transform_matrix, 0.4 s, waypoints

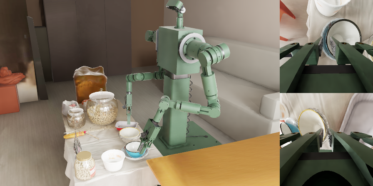R 393 -95 101, 15 41 -90, -24 -87 -44, 13. L 432 274 84, 35 -17 -92, 7 -98 21, 21. Base. Camera 916 1569 976, -32 -88 -34, -94 35 0
right matrix: 0.960 -0.236 0.153 0.393 -0.279 -0.869 0.410 -0.095 0.036 -0.436 -0.899 0.101; gripper: 0.013
left matrix: 0.933 0.071 0.352 0.432 0.139 -0.975 -0.172 0.274 0.331 0.210 -0.920 0.084; gripper: 0.021
base: 0.000 0.000 0.000

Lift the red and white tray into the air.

right matrix: 0.823 -0.390 0.414 0.347 -0.500 -0.842 0.201 -0.212 0.270 -0.373 -0.888 0.102; gripper: 0.022
left matrix: 0.935 0.070 0.346 0.425 0.136 -0.976 -0.169 0.273 0.326 0.205 -0.923 0.146; gripper: 0.030
